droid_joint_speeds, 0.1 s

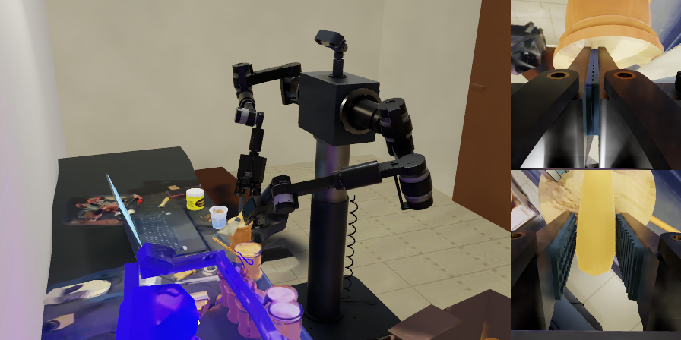R joints -8 93 -72 69 65 31, 412 95 140, 29 32 -90, 72 -69 -1, 25. L joints 20 26 -93 52 -53 78, 424 159 129, 6 -72 -69, 100 9 0, 0. Camera 954 1671 907, -33 -88 -34, -94 35 0

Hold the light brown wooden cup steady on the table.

[-0.03, 0.00, 0.00, -0.03, -0.01, 0.00, 0.83, 0.00, 0.00, 0.00, 0.00, 0.00, 0.00, 1.00]
